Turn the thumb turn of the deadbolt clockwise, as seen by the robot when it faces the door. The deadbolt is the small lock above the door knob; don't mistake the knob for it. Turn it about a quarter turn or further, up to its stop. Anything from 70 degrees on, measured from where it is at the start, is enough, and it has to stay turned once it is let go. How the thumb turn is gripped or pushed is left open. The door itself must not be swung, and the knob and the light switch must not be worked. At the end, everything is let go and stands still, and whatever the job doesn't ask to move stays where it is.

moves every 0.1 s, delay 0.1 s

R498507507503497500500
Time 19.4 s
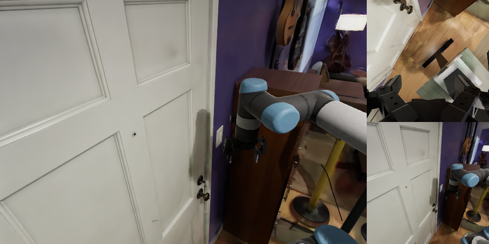C531 R550628390501600500600499495085

R497514513506495500500
R494527524512490500500
R493534530515487499500
R491543536519483499500
R490547538520482499500
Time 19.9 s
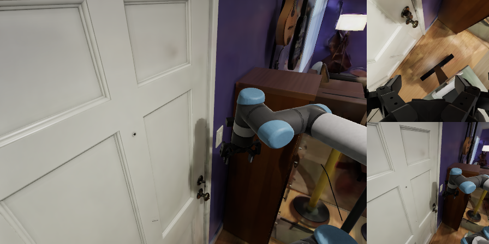C531 R547639401499598519599499510085

R490549538521481499500
R490549537522481499500
R491548534522481499500
R491548532521482499500
R491547531521482499500
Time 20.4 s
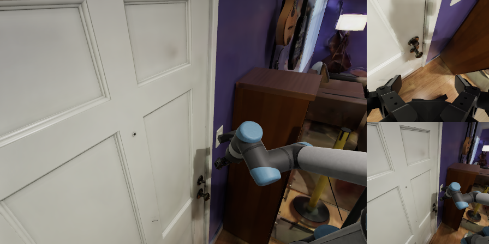C531 R543657417491587548593491534085

R491546530521481499500
R491545527521481499500
R491545525521481499500
R491545523521482499500
R492545522521481499500
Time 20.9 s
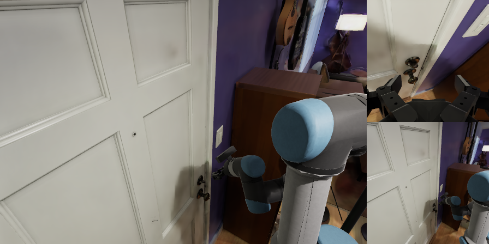C531 R538676431475567570580474554085

R492544520521481499492
R492542519521481499492
R492541517521482500484
R492540517521482500492
R492539515522481500484
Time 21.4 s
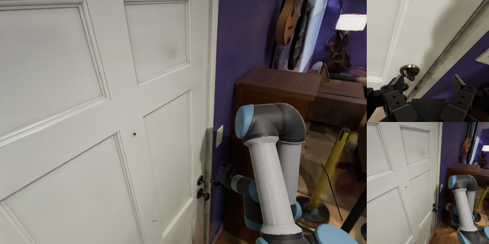C531 R534694440453541578563453562073

R492538513522481499492
R493538510522481499484
R493538509521482499492
R494534507520483499484
R494531506518484500491
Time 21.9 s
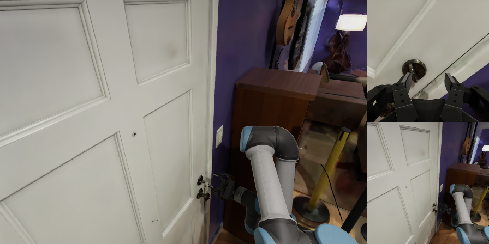C531 R531712447429513570543429556053

R496526503515486500492
R496523502513488500500
R498517500509492500500
R498513500507494500500
R499507499503497500500
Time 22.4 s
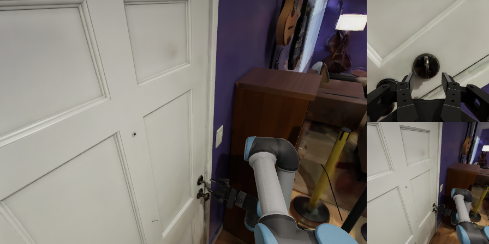C531 R529721448419500558534419547045

R500503499
hold
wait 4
R496500502
R491498505
R487497508
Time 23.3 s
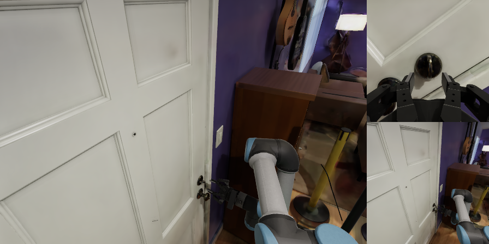C531 R528721448418500557533418547045

R485496509
R486496510501500500490
R487496510501500500490
R490497509501500500483
R491497507500500500492
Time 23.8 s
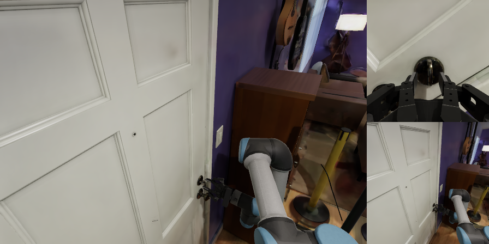C531 R522721452418500557533418547035

R495497505500500500486
R498497503500500500493
R500497502501500500489
R499497502
R499497502500500501493
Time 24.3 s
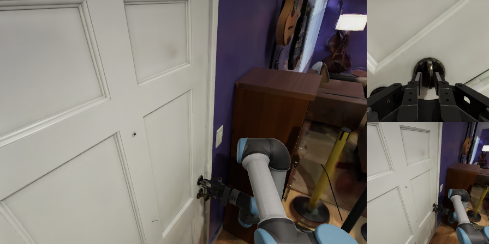C531 R521721452418500557533419548017

R499497502
R500498502491500506500
R500499501484500511500
R500499501469500522500
R500499500460501528500
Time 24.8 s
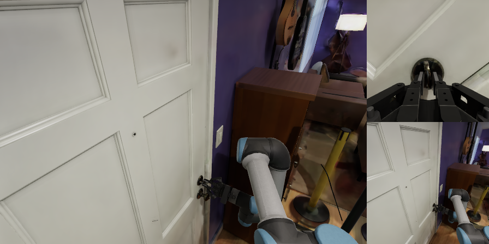C531 R521720453418500557542433561015

R500500500452500533500
R500501499453500532500
R500500500453500533500
R500500500453500532500
R500500500453500533500
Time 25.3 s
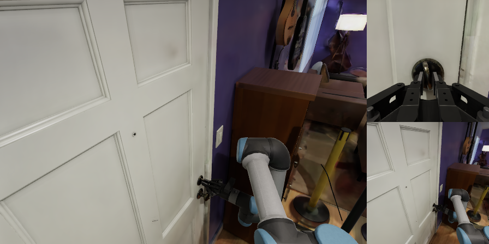C531 R521720453418500557557507582015

R500501500453500532500
R500500499463500526500
R499501499471500519500
R499500499487500509500
R499500499494500504500
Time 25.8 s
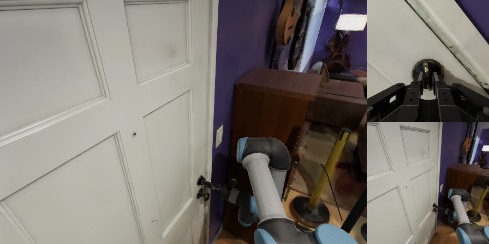C531 R521720453418501557540573556015

hold
hold
hold
hold
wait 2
R500501498500500500540
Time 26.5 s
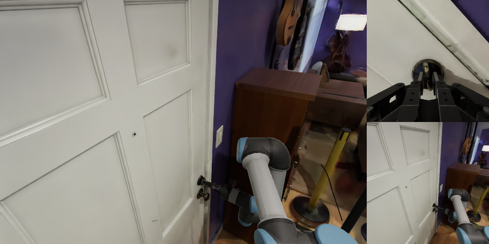C531 R521720453418500557539573556015

R501501497500500500540
R508501492500500500540
R516501488500500500540
R525501483499500500540
R530502480499500500533
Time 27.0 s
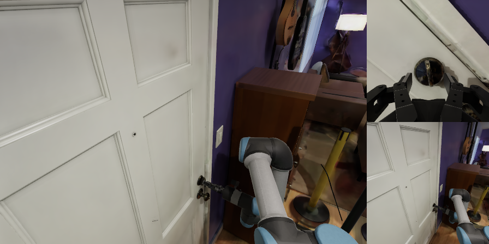C531 R524720451418500557539572557058

R526502482499500500521
R520503486499500500508
R510502493
R505502497
hold
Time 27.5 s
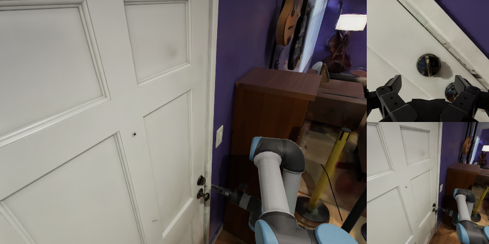C531 R533720445418500557539573556085

hold
hold
hold
hold
hold
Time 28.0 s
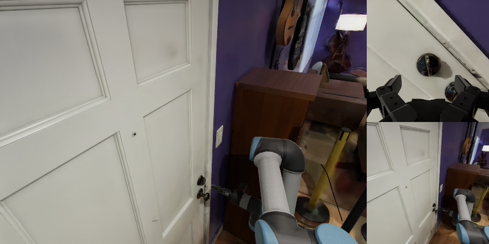C531 R533720444418500557539573556085

hold
hold
hold
hold
hold
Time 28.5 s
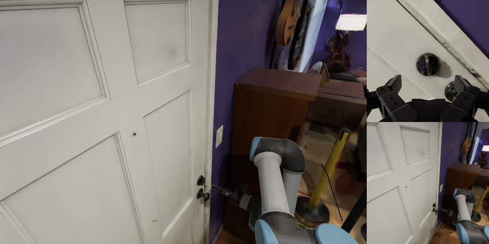C531 R533720444418501557539573556085

hold
hold
hold
hold
hold
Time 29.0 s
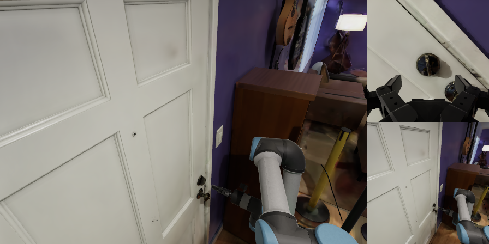C531 R533720444418501557539573556085

done
